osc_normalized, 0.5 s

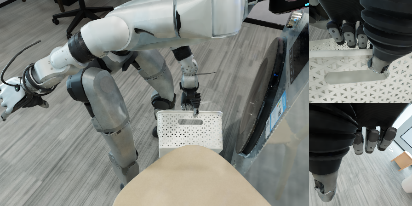R -451 -256 641, -17 40 -90, 77 62 13, 86, tips -17 -67 134, -18 -176 117, 3 -97 80, 17 -99 74, 32 -101 70. L -17 50 396, 39 -74 -54, -8 56 -82, 3, tips -4 95 129, -6 111 124, 4 95 83, 18 96 79, 32 99 76. Camera -8 -532 1094, -20 64 -74, 95 30 0

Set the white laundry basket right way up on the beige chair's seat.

[0.000, 0.000, 0.000, 0.000, 0.000, 0.000, -1.00, 0.000, 0.000, 0.000, 0.000, 0.000, 0.000, 0.000, 0.000, 0.000, 0.000, 0.000, 0.000, 0.000, 0.000, 0.000, 0.060, -0.034, 0.040, 0.033, -0.009, -0.136, 1.00, 0.000, 0.000, 0.000, 0.000, 0.000, 0.000, 0.000, 0.000, 0.000, 0.000, 0.000, 0.000, 0.000, 0.000, 0.000]
